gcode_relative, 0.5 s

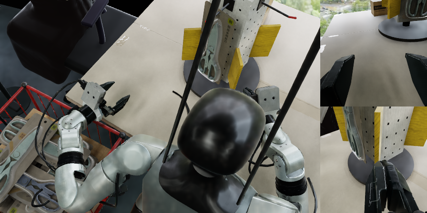R 306 17 165, 70 69 -18, 70 -71 -1, 0. L 165 328 110, 97 -20 -12, -21 -98 -5, 59. Camera -213 -34 870, 44 27 -86, 52 -86 0

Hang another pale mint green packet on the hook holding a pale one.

T2 G91 G1 X-106.8 Y77.9 Z-37.0 A2.9 B31.3 C6.5 S60.1
